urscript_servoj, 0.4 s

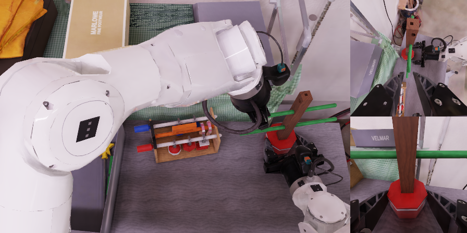R joints -98 -18 49 -112 59 -14 -26, 422 -270 -67, 91 16 -38, 18 -98 0, 72. L joints -43 -100 47 -80 -128 35 -25, 406 -173 125, 6 -38 -92, -96 -26 4, 28. Camera 24 3 876, 44 0 -90, 1 -100 0
servoj([-1.7123, -0.3125, 0.8623, -1.9509, 1.0325, -0.2379, -0.4467]) # right
rq_move(47) # right
servoj([-0.7591, -1.7412, 0.8187, -1.3946, -2.2325, 0.6078, -0.4319]) # left
rq_move(173) # left

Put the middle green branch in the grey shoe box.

rq_move(166) # right
servoj([-0.7265, -1.8203, 0.8084, -1.2753, -2.1764, 0.6287, -0.4952]) # left
